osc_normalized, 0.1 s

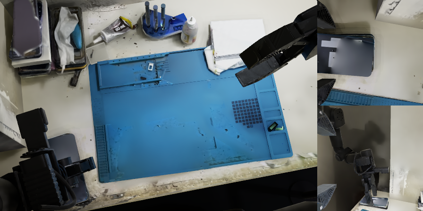R 341 -132 304, -29 95 -15, 4 -14 -99, 89. L 289 214 11, 20 5 -98, 15 -99 -2, 93. Camera 151 29 852, 28 -5 -96, -19 -98 0

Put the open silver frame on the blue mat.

[0.000, 0.000, 0.000, 0.000, 0.000, 0.000, -0.65, 0.000, 0.000, 0.000, 0.000, 0.000, 0.000, -0.66]
